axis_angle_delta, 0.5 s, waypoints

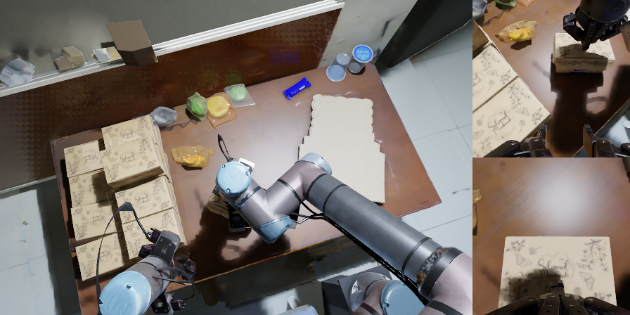R 390 17 114, 1 0 -100, -67 -75 0, 0. L 285 200 234, 22 -20 -96, -67 -74 0, 45. Camera 215 66 1146, 28 -9 -95, -30 -96 0

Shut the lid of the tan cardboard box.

right position: -0.4 0.3 -1.0; rotation: -0.24 0.96 -0.10 0.3
left position: -0.1 -1.1 -0.3; rotation: -0.13 0.89 -0.44 0.1; gripper: 4.5
